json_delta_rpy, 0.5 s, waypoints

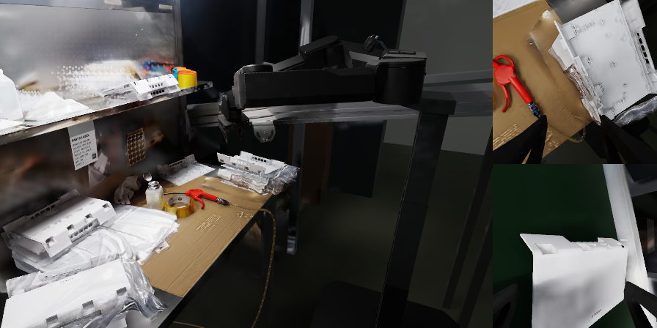R 627 -371 334, 36 -66 -66, -6 -72 69, 99. L 545 84 233, 16 -25 -96, -59 -80 11, 51. Camera -25 1170 626, 40 -84 -38, -90 -43 0

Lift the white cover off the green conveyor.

{"right": {"position": {"x": 1.4, "y": -9.3, "z": -19.5}, "rotation": {"roll": -4.2, "pitch": 0.4, "yaw": -0.7}}, "left": {"position": {"x": 0.0, "y": 0.0, "z": -0.1}, "rotation": {"roll": 0.0, "pitch": 0.1, "yaw": -0.1}, "grip": 0.52}}
